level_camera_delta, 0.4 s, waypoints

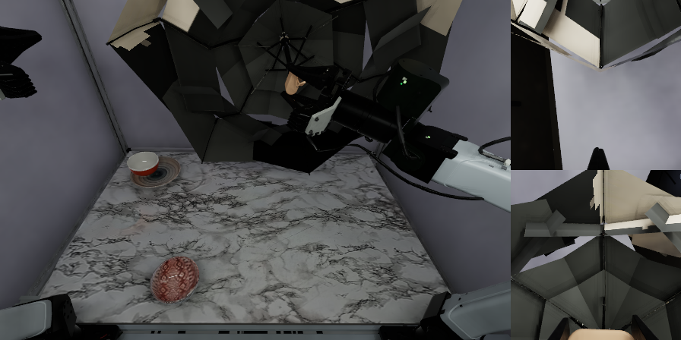R 69 165 447, -86 -21 46, 16 -98 -14, 48. L -321 86 390, 62 -3 78, -19 96 19, 0. Camera 668, 1 64 77, 100 -2 0

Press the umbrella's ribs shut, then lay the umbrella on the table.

R498503500499500499456 L558505557495498501501
